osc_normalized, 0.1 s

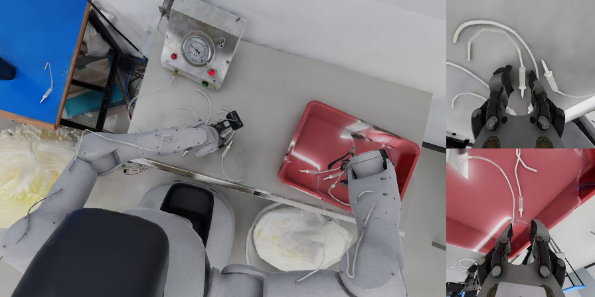R 372 -563 127, -2 -19 -98, -83 -54 12, 36. L 405 -85 12, 21 -22 -95, -72 -69 0, 31. Camera 289 -120 1092, 6 1 -100, 25 -97 0

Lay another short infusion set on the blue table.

[0.002, 0.000, 0.001, 0.000, 0.000, 0.000, 0.40, 0.005, -0.009, 0.008, -0.006, -0.006, -0.003, 0.56]
